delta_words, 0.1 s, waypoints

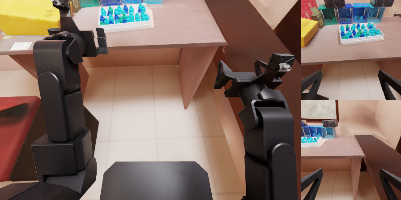R 247 277 274, 2 4 100, 100 -2 -2, 99. L -199 265 386, 2 38 92, 100 -1 -2, 99. Base. Camera 400, -1 87 50, 100 1 0

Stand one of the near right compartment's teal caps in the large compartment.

R right 0 tipaway 0 L down 1 tipnear 1 B521500500
